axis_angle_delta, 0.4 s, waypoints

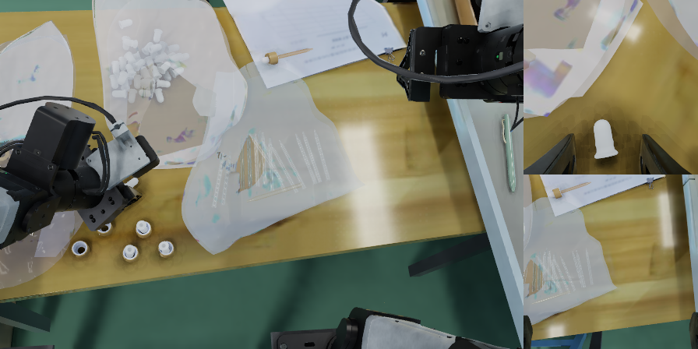R 278 -299 314, 46 -1 -89, 1 -100 2, 98. L 260 61 19, 33 -49 -81, -83 -55 -1, 41. Camera -1 -6 719, 36 -18 -91, -7 -98 17

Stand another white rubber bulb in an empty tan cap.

right position: 0.0 0.0 0.0
left position: 0.0 0.0 0.0; rotation: 0.03 -0.66 0.75 0.2; gripper: 0.8
